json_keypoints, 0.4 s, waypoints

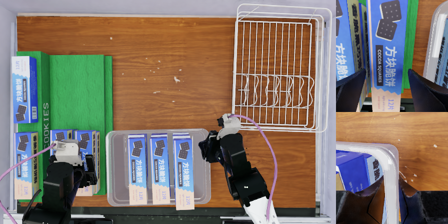R 337 -115 105, 44 38 -82, 3 -91 -40, 17. L 270 273 153, 48 3 -87, 3 -100 -2, 67. Camera 452 8 971, -2 0 -100, 2 -100 0
{"right": {"points": [284.4, -160.7, 203.4, 336.2, -98.5, 112.9, 337.4, -132.3, 97.9]}, "left": {"points": [212.3, 269.6, 258.3, 271.4, 229.9, 152.4, 269.2, 316.9, 154.3]}}

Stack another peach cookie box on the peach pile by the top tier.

{"right": {"points": [284.4, -160.6, 203.3, 336.6, -106.0, 109.5, 337.2, -124.7, 101.2]}, "left": {"points": [192.9, 110.7, 303.6, 252.9, 71.3, 198.0, 248.9, 158.7, 199.3]}}
